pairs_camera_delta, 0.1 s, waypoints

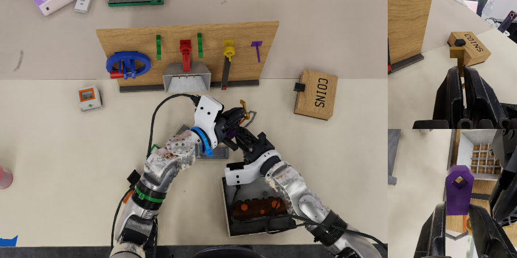R 97 9 907, -53 -59 61, -15 -64 -75, 22. L 100 -37 884, 75 -50 44, 66 52 -54, 5. Camera 959, 0 -29 -96

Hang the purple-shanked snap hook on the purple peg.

R: position x=-1 y=-1 z=-2 rotation rx=+0.6 ry=-0.4 rz=+0.1 grip=-22 | L: position x=+9 y=-4 z=+10 rotation rx=-0.5 ry=-1.0 rz=+0.4 grip=-5
